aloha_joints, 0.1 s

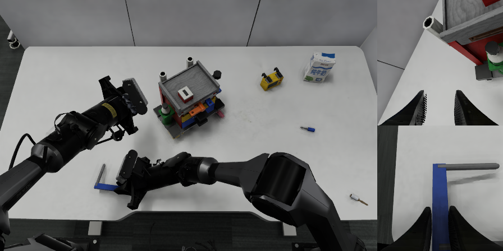R joints 61 128 -74 -75 -27 68, 174 206 46, -7 81 -58, 96 -11 -27, 15. L joints -22 81 -46 10 7 43, 371 165 192, 72 -27 -64, -68 -44 -58, 26. Camera -14 16 840, 43 1 -90, 2 -100 0
[-0.381, 1.406, -0.799, 0.169, 0.130, 0.748, 0.26, 1.066, 2.233, -1.291, -1.313, -0.467, 1.188, 0.15]

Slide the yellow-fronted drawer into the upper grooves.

[-0.368, 1.390, -0.730, 0.304, -0.038, 0.799, 0.26, 0.994, 2.166, -1.148, -1.362, -0.688, 1.230, 0.00]
